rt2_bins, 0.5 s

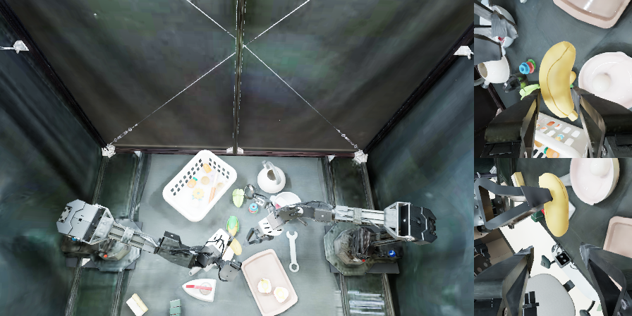R -21 -54 208, -35 70 -62, 27 -56 -79, 48. L -14 18 175, 34 -51 -79, -65 48 -59, 32. Camera -219 15 1247, 45 -2 -89, 1 -100 3

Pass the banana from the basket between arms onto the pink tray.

0 128 128 128 128 128 128 58 128 128 128 128 128 127 151
